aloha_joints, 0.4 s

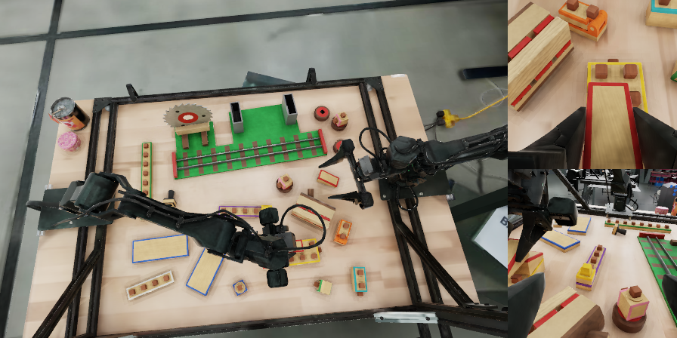R joints 5 11 0 1 -2 -4, -27 -218 146, -12 98 -18, 99 14 7, 80. L joints -21 131 101 -19 -17 -16, -178 -105 87, 2 -69 -72, -100 -3 -1, 31. Camera -261 -15 890, 36 -2 -93, -9 -100 -2
[-0.367, 2.291, 1.767, -0.336, -0.300, -0.284, 0.39, 0.093, 0.187, -0.001, 0.010, -0.033, -0.068, 1.00]

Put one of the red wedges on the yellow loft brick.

[-0.361, 2.293, 1.775, -0.339, -0.295, -0.282, 0.00, 0.093, 0.187, -0.001, 0.010, -0.033, -0.068, 1.00]
